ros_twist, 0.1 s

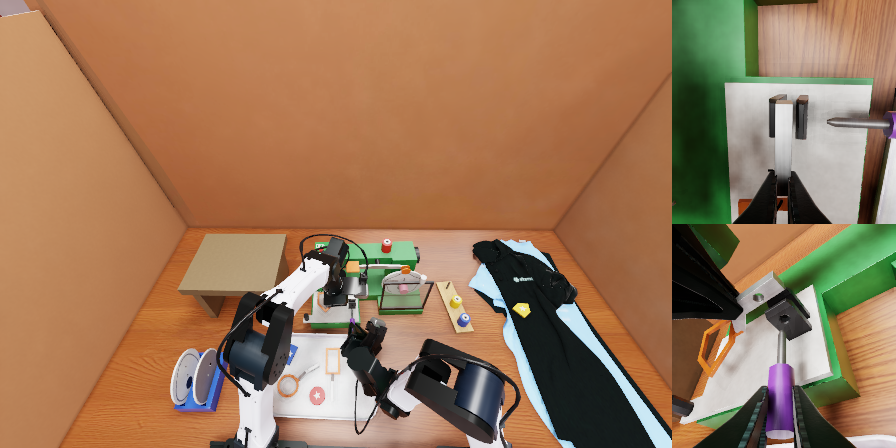R 305 37 69, 92 25 -31, 3 -81 -58, 15. L 388 75 98, 16 -21 -96, -99 -3 -16, 7. Camera -41 52 863, 70 5 -71, 3 -100 -3

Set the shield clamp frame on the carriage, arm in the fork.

right_twist: {linear: {x: 0.000, y: 0.000, z: 0.000}, angular: {x: 0.00, y: 0.00, z: 0.00}}
right_gripper: {position: 0.000}
left_twist: {linear: {x: 0.002, y: -0.004, z: -0.001}, angular: {x: 0.00, y: 0.00, z: 0.00}}
left_gripper: {position: 0.000}
